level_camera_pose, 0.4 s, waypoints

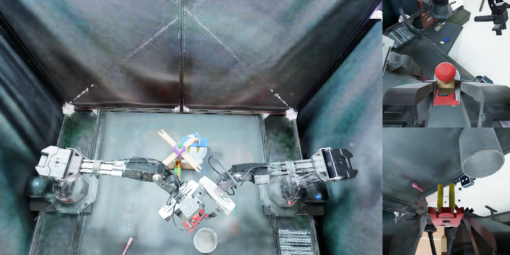R 72 997 136, -47 75 -47, 70 0 -71, 43. L 37 928 111, 50 70 -51, -72 0 -70, 21. Camera 1228, 3 90 43, 100 -3 0
R518749284453575453570500429043 L509732278550570449428500430021

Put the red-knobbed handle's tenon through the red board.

R518749284453575452571499430000 L510734278552568448429501430000
